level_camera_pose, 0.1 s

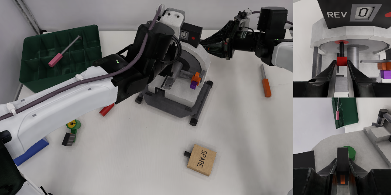R 149 523 487, -86 26 43, 23 97 -11, 16. L 35 484 406, 38 48 79, 90 0 -43, 15. Camera 703, -5 86 50, 100 5 0
R537631372414526543523597489016 L509621352538548579590500457015

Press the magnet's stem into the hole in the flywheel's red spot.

R537631372414526543524596489004 L509621352539548579590500456000
